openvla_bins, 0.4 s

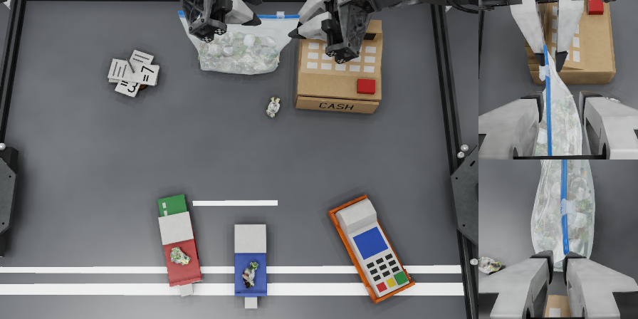R 93 -217 800, -78 17 61, 0 -96 28, 7. L 24 -230 733, 77 21 61, -5 96 -27, 28. Camera 826, -1 -28 -96

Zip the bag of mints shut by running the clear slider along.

128 128 128 128 128 128 0 136 127 135 125 129 125 109
